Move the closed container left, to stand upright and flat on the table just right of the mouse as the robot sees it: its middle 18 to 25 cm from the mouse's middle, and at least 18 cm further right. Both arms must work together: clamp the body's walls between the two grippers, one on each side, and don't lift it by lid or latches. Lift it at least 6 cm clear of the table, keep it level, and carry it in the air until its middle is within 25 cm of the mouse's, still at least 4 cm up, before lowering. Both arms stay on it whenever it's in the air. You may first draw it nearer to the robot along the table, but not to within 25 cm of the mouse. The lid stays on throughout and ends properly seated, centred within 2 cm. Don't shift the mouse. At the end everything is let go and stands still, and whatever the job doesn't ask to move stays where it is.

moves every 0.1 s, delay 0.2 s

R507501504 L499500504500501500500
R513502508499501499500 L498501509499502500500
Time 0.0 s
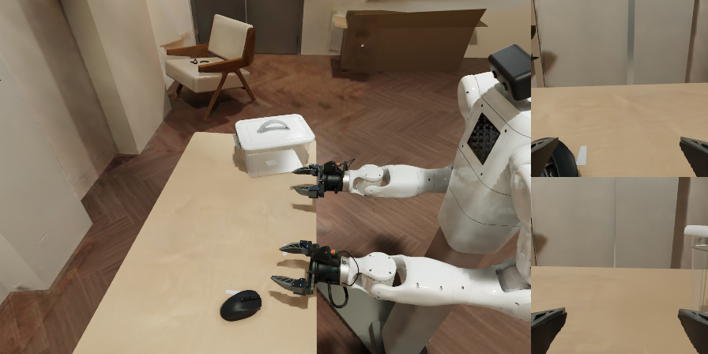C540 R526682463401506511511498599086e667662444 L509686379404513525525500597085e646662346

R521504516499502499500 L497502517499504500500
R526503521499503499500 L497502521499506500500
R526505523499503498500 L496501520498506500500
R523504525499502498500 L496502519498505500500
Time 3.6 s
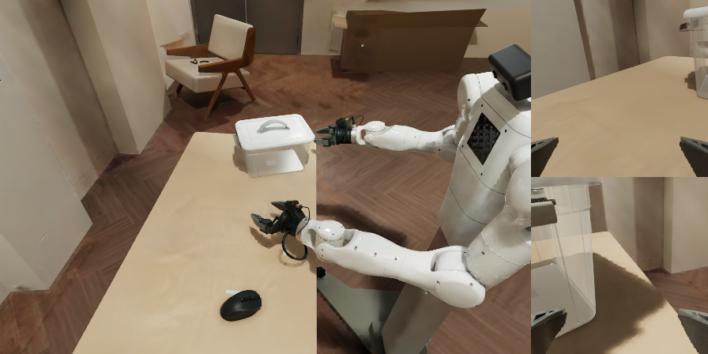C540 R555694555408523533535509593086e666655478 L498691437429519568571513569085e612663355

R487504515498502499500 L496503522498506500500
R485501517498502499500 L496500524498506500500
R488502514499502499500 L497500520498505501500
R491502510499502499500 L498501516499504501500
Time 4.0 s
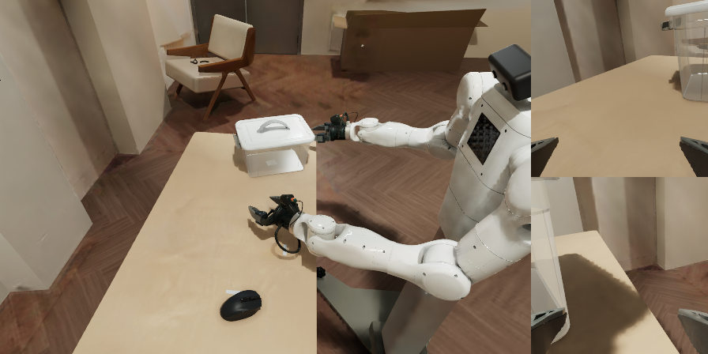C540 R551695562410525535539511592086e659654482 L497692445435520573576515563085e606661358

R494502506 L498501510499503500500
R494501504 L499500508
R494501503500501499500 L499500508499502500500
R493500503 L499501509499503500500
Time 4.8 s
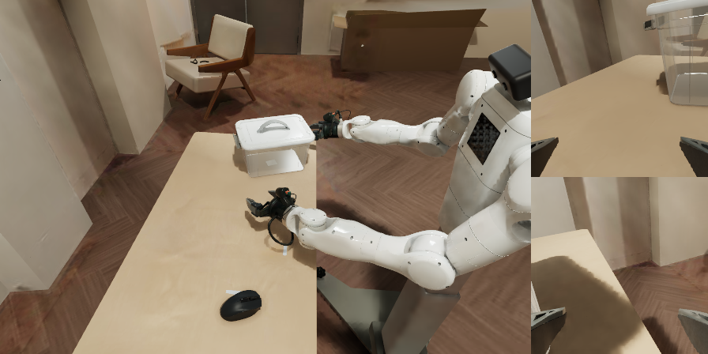C540 R546696567411527538542512590086e651653485 L495692454440522577580517557085e599658363

L500500503
hold
hold
hold
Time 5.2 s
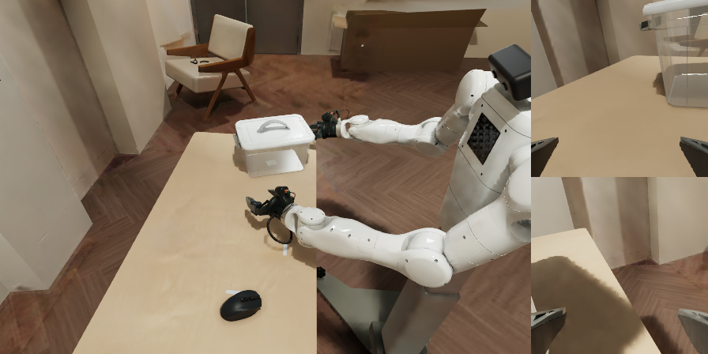C540 R544696567412528538542512590086e650652486 L495692455441522578581517556085e598657364

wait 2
R491500504
R482500507 L500499501
R473499508500498501500 L500500502
R468501508500497500500 L500500503500501500500
R470501502500497500500 L499500505500502500500
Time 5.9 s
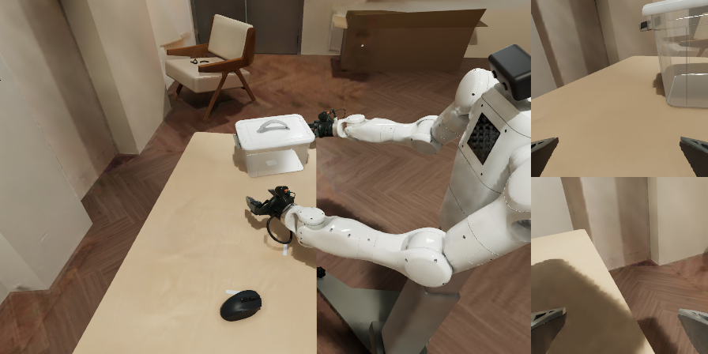C540 R539696569411528538542512590086e644651488 L495692455442522578581517556085e597657364

R474500495499496500500 L497500507
R481502486499494500500 L497500508500502500500
R485500482500493500500 L498500506
R485502476500492500500 L498500505
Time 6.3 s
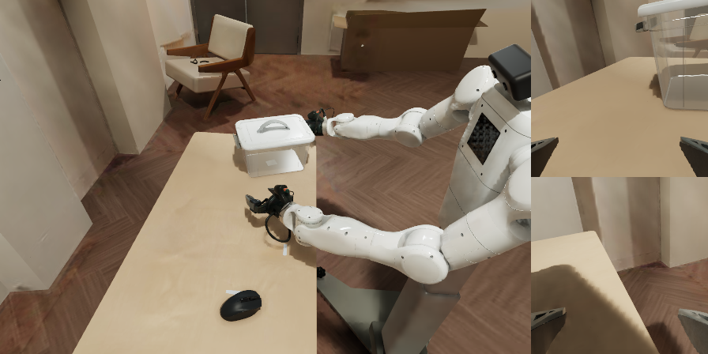C540 R528696569409527532537512592086e632646491 L495692458443522580582517554085e596656365

R483501471500491500500 L498501507500501500500
R481501467499490500500 L497501506500502501500
R481500466499489500500 L497500505
R487500478500493500500 L499500503
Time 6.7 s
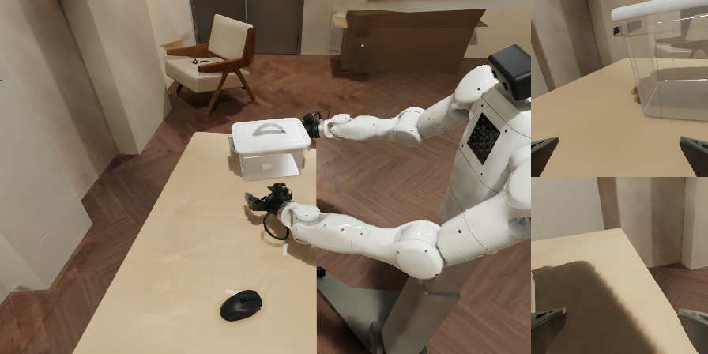C540 R522696559406528522526511596085e630646491 L494693461445521581584517552085e593654367

R488501478500494500500 L500500502
R486501470500492500500 L499501501
R488500475500494500500
R489500477500494500500
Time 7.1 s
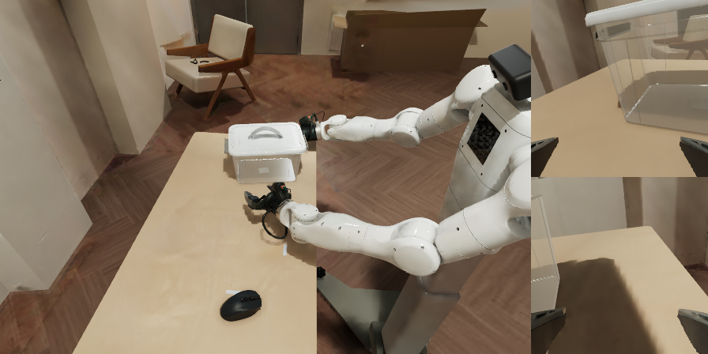C540 R517696549405528511515511598085e628646490 L494693462446521581584517551085e592653368

R487501470499492500500
R489501476499494500500
R489499476500495500500
R487499470500493500500
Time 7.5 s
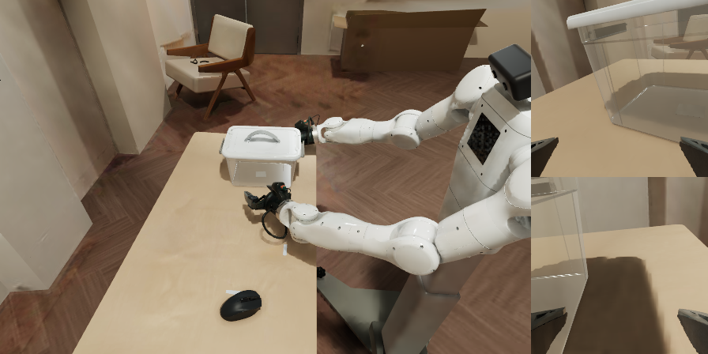C540 R512696539404528502506512599085e627647488 L494693462446521581584517552085e592652368

R490501475499494501500
R490501476500495500500
R488500470500494500500
R490500474499495500500
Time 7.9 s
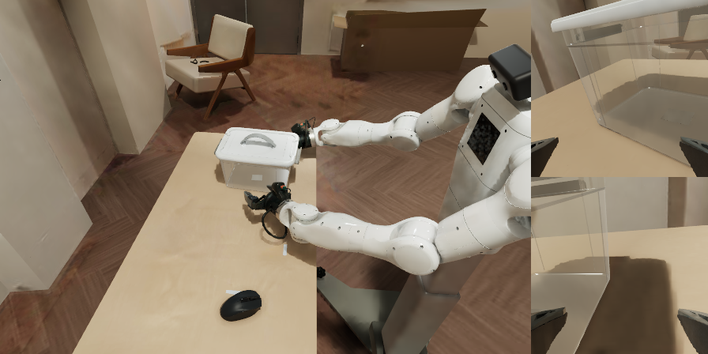C540 R508696530404528495498511599085e625647486 L494693462446521581584517552085e592652368

R492502475499496500500 L499500497
R490500469500495500500 L499500494
R492501472500495500500 L499499495
R496502465499494500500 L504498489500502499500
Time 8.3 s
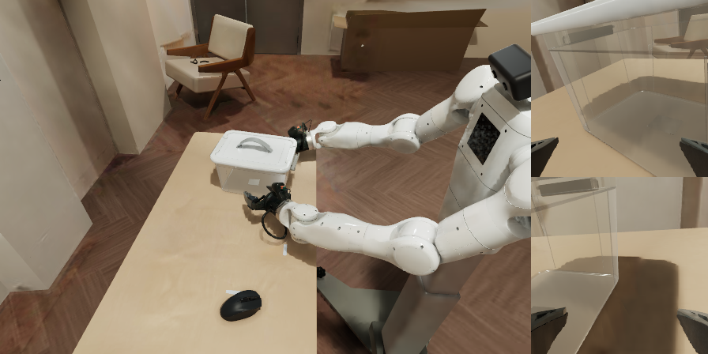C540 R504696522404528490493511599084e625649484 L493693461445521581583517552085e592653368

R499503455499493500500 L506497479501503499500
R498503460499493500500 L505497484
R501502461499494500500 L508496485
R504502457499494500500 L512495481501503500500
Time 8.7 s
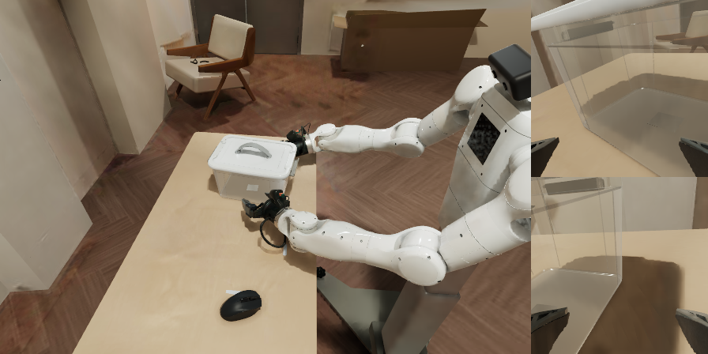C540 R503695513405528487489511599082e628651482 L492694452445523580584517552084e593655362

R503502460498494501500 L509496484501503501500
R503502465498495500500 L509495489501503501500
R504502466499496500500 L509495489501503500500
R504502466499496501500 L508495489
